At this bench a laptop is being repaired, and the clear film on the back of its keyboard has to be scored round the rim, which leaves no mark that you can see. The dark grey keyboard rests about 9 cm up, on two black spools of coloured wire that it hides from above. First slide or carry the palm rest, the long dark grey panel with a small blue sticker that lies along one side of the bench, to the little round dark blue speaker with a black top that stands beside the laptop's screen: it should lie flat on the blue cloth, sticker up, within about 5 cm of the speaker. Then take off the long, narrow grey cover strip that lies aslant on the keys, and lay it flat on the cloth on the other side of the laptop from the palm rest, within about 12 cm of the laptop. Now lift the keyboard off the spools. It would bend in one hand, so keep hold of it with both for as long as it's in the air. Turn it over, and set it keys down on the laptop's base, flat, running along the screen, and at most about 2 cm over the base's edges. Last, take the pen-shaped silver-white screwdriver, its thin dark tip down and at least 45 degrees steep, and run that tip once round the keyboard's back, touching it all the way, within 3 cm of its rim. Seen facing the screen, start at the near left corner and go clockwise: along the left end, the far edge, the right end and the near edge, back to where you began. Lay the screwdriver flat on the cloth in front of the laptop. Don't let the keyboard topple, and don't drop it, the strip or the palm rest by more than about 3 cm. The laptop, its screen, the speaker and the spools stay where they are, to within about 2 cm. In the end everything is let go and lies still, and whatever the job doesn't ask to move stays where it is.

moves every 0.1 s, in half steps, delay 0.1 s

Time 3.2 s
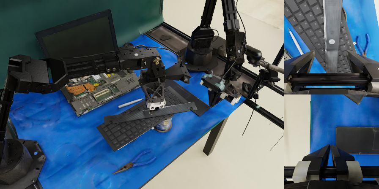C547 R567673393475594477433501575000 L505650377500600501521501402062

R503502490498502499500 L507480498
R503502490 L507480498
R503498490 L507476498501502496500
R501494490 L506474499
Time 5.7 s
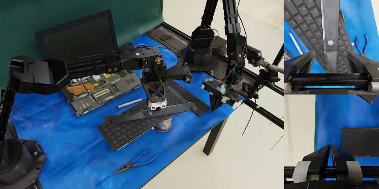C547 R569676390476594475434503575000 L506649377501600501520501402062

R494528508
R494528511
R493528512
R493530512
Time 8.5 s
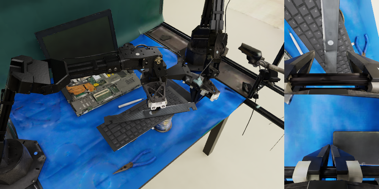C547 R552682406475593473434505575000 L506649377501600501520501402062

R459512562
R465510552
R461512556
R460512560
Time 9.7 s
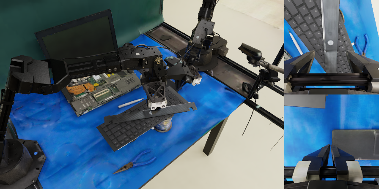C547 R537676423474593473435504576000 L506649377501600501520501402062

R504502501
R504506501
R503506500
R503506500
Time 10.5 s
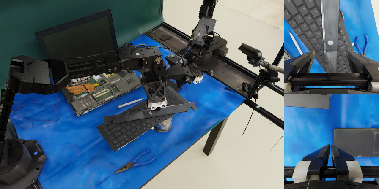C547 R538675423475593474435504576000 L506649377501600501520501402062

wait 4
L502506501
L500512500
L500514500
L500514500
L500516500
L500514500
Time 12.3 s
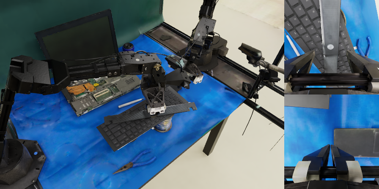C547 R538675423475593474435504576000 L506655377501600501520501402062

L500520500
L500522500
L500524500
L500524500
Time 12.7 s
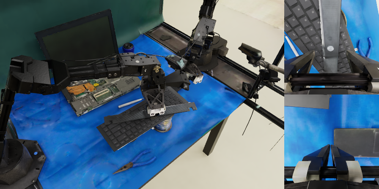C547 R538675423475593474435504576000 L506657377502600501520501402062

L500524500
L500528500
L498528499
L498530499
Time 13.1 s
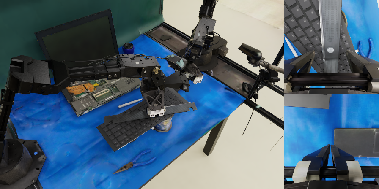C547 R538675423475593474435504576000 L506658377502600501520501402062

L498532499
L500530500
L500532500
L498538499
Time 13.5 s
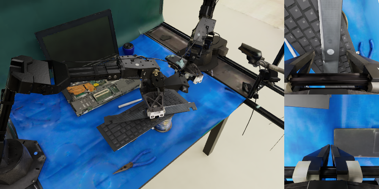C547 R538675423475593474435504576000 L506660377503600502520501402062

L500500500500500500500
hold
hold
hold
L501502498500500500465
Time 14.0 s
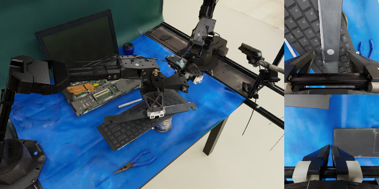C547 R538675423475593474435504576000 L506660377503600502520501402062

L500504500500500500465
L501502498500500500478
L500502500500500500492
L502502501500500500492
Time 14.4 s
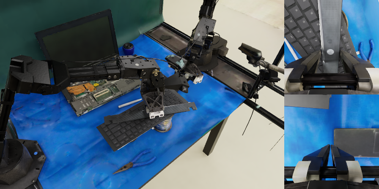C547 R538675423475593474435504576000 L506660377503600502520501402037

L500502500500500500492
L500480500
L500454500
L503436500
L506422502
L506440502
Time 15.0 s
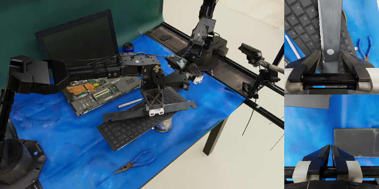C547 R538675423475593474435504576000 L506654376501600501520501402037

L506462502
L504478501
L506480502
L504482501
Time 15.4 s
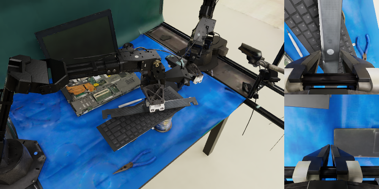C547 R538675423475593474435504576000 L506651376501600501520501402037

L506482502
L504484501
L502490501
L500496500
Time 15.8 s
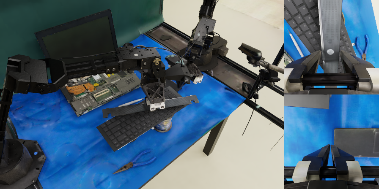C547 R538675423475593474435504576000 L506649377503600502520501402037

hold
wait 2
L482492503499488502490
L464482506497478503490
L438490509496468505490
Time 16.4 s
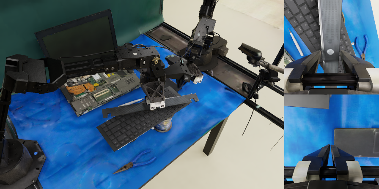C547 R538675423475593474435504576000 L505647376503600502525501403037

L421504517496460507490
L413516516495456509490
L413522514495458509490
L414526509496458507490
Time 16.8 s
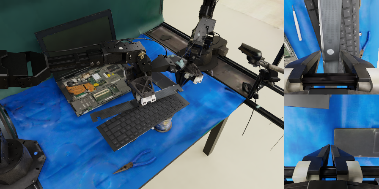C547 R538675423475593474435504576000 L493646378501600501545500411037

L414526509496458507490
L416528508495458506490
L413530508495458506490
L413530508498456506490
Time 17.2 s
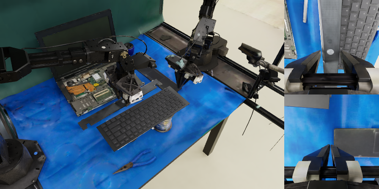C547 R538675423475593474435504576000 L480648380499600499566500425037

L414530509498456506490
L414532509498458506490
L413534508496458505490
L412536505496458505490
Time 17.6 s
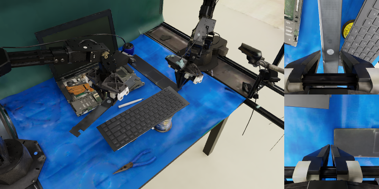C547 R538675423475593474435504576000 L466650382500600499584499445037

L411538504496458505490
L412542500496458507490
L412544497496458507490
L414546494496460507490
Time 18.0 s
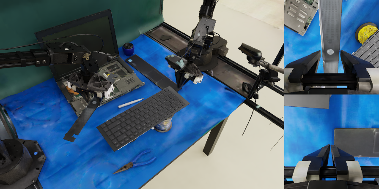C547 R538675423475593474435504576000 L453653383501600499595499468037

L414548491495460506490
L412550490495460506490
L414550488495460506490
L415552489494458508490
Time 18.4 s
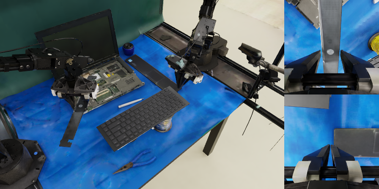C547 R538675423475593474435504576000 L438658382502600500600498495037

L415554489494458508490
L414554497494456508490
L415552502494456508490
L418554515495458509490
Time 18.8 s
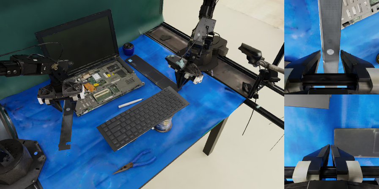C547 R538675423475593474435504576000 L425663383502600501598498522037

L421556523496460507490
L426556530495464506490
L428554534495468506490
L433554533492472506490
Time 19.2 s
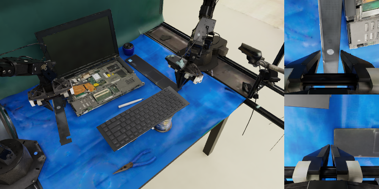C547 R538675423475593474435504576000 L415668390501600504591497541036

L438554534492474506490
L444566529492480506490
L453574528493484505490
L469576513495490503490
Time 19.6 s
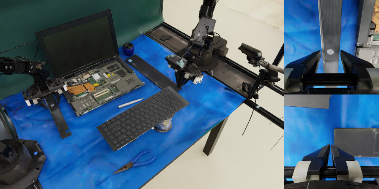C547 R538675423475593474435504576000 L405674397499600505584498554036

L479572501493496502490
L488556490490500502490
L488544480489500504490
L491534477489500504516
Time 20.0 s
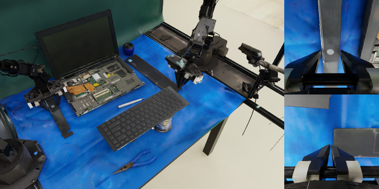C547 R538675423475593474435504576000 L403681402499600507583497556036

L489530475489500504516
L492528475487500503512
L490528474487500503500
L490528474487498503500
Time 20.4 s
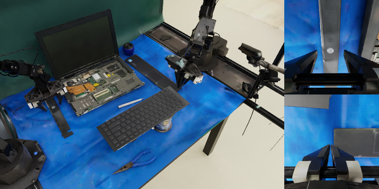C547 R538675423475593474435504576000 L403682401499600507583497556051

L493520481490500502500
L493518484490500502500
L494490482490500502500
L493460484493500502500
L495434491
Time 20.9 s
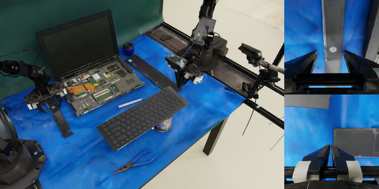C547 R538675423475593474435504576000 L402681398498600502583501556052

L499418502
L499446504
L499474504
L499492504
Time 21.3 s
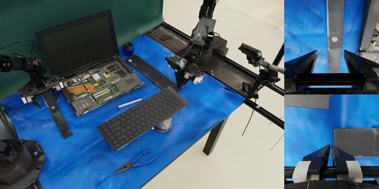C547 R538675423475593474435504576000 L402671398497600502583501556052

L499496504
L501496506
L501496506
L501498506
hold
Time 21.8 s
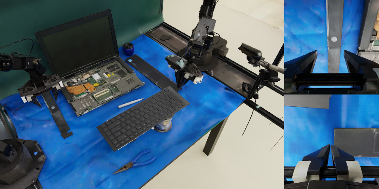C547 R538675423475593474435504576000 L402670398498600503583501556052

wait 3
R501494493486506498500 L516502490505498494500
R502488486473514495500 L531502479512498486500
R501482483462518492500 L548502464521496478500
R498482483460522492500 L558502455525496474500
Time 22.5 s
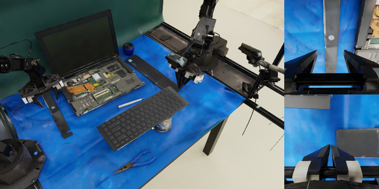C547 R539674421476591466438512577000 L405670397503600508582493557052

R497484485460524492514 L562504450527496471500
R498486483460522492507 L561506449526496469500
R498486483460524492506 L561506452526496469500
R497486485460524492500 L560506453527496468500
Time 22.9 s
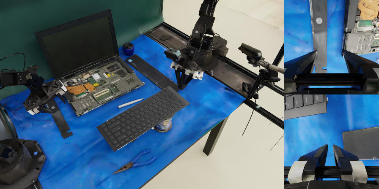C547 R539672418475581447451536579007 L416669390522594527576466556052

R497486485460524492506 L561508452525496466494
R498486483458522494505 L560508453524496468494
R501486483460520495507 L558508452523498470495
R505486481461518496505 L556508448521500471500
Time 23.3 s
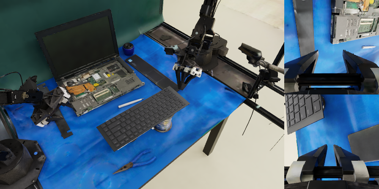C547 R538669416469569435464555576013 L426669384537583542566445551046

R507486482461518496507 L552508444517502473500
R506484484461520496505 L550506443516504474500
R504482485463522495507 L543504439516504474495
R504482485463522495505 L537502440516504474495
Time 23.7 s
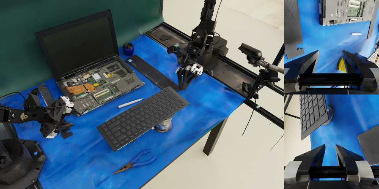C547 R539666412462553424474572564022 L436668375553568550554427542044

R503482487463522495507 L529502443515504476500
R502480488463524495505 L524498450514504477500
R498480490464524496507 L520494454518506478500
R496480492464524496505 L519488458521506478500
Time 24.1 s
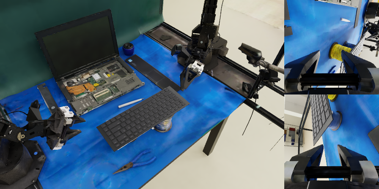C547 R539662409451535420487588546031 L445665365567551555538414533040

R494482495464526496505 L524480462525504476495
R492482494464526496500 L527474465526502475495
R491480492464526499500 L531472466529502475500
R489482494466526500500 L535470467530502473500
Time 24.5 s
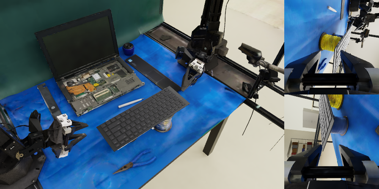C547 R538660408440520423497596527036 L451660358574531559522405522036

R494488498477516502500 L524482478523500482500
R496492499480514502500 L521490478520502485500
R493496499480514502500 L519498480517502486500
R497496497480512502500 L521498478518504484500
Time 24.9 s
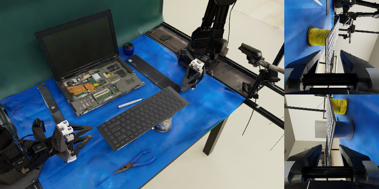C547 R537658408432509427500599513036 L456657354577515562510401511036

R497494497483510502500 L517498480517504488500
R496498499487508503500 L510504488514504493500
R494502498490506502500 L508508494511504496500
R494504498490506502500 L505512497507504498500
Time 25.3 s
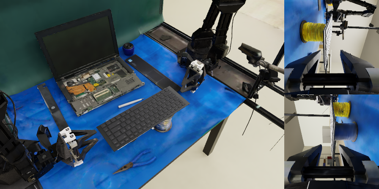C547 R537659407429503430500600504036 L460658351579505561503400505036

R493504496492506501500 L506512499507502498500
R491504498492506501500 L504512501507502498500
R493502499493504502500 L500510503508500499500
R494500501 L496506505507500501500
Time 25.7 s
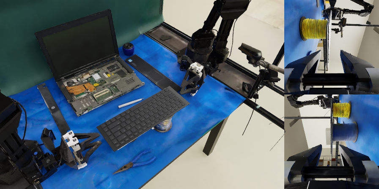C547 R536660406427500431501600500036 L462659350580502560500400503036

R495498503 L493502505
R493496505 L491500505
R495496506 L491500505
R495496506 L491500505
